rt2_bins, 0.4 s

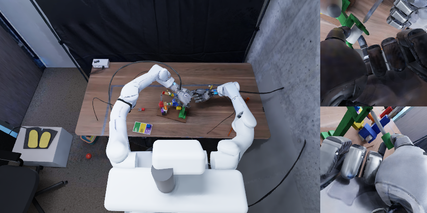R 567 -138 172, -23 96 14, -4 -16 99, 14, tips -48 -154 236, -46 -175 236, -25 -147 137, -3 -149 133, 15 -155 126. L 474 -107 171, 23 -14 -96, -28 -96 7, 17, tips -68 154 225, -69 180 226, -35 153 129, -16 156 127, 5 164 120. Camera -160 41 1321, 48 2 -88, -1 -100 -2

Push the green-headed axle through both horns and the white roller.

0 124 129 127 128 128 128 255 128 128 128 128 128 128 128 128 128 128 128 128 128 128 128 128 128 127 128 128 128 255 128 128 128 128 128 128 128 128 128 128 128 128 128 128 128
